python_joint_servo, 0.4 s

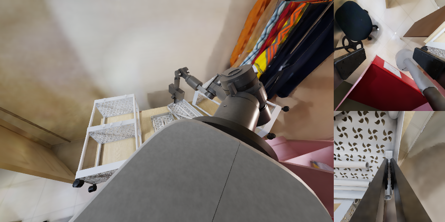R joints 136 -40 -112 -48 50 93 -97, 442 -732 39, -1 0 -100, 97 -23 -1, 3. L joints -126 -85 108 -112 -23 140 -31, 489 419 280, 5 -1 -100, 1 -100 1, 94. Torso joints 400. Base. Head -53 52. Camera 36 -49 843, 39 -51 -77, -80 -60 0
right.servo_j([2.367, -0.691, -1.959, -0.839, 0.877, 1.622, -1.685])
right.gripper.move(0.003)
left.servo_j([-2.199, -1.478, 1.881, -1.948, -0.404, 2.446, -0.541])
left.gripper.move(0.094)
torso.move(0.400)
base.move(0.000, 0.000, 0.000)
head.move(-0.932, 0.899)

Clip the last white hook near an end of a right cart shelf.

right.servo_j([2.363, -0.650, -1.936, -0.947, 0.896, 1.708, -1.651])
right.gripper.move(0.000)
base.move(0.000, 0.000, 0.001)
head.move(-0.930, 0.900)
